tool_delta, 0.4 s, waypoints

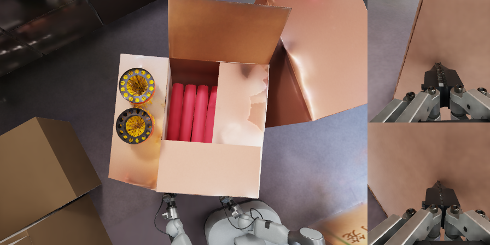R 226 1418 -301, -49 47 74, 70 -30 65, 0. L -101 1399 -277, -15 45 88, 86 -38 34, 0. Camera 1794, 0 100 8, 100 0 0

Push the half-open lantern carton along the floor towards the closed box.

R498495494500500500500 L495495491501499500500
